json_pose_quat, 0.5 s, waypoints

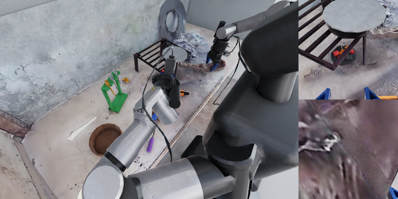R 298 -534 42, 0 0 -100, -78 62 1, 77. L 361 -38 279, 45 -81 -37, -87 -49 -1, 32. Camera 106 382 750, 38 -43 -82, -74 -67 0
{"right": {"position": [0.298, -0.534, 0.042], "rotation": [0.001, 0.434, -0.901, -0.003], "gripper": 0.077}, "left": {"position": [0.361, -0.038, 0.279], "rotation": [0.281, 0.714, -0.421, 0.483], "gripper": 0.032}}

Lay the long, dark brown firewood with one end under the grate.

{"right": {"position": [0.323, -0.504, 0.040], "rotation": [0.001, 0.420, -0.908, 0.001], "gripper": 0.036}, "left": {"gripper": 0.033}}
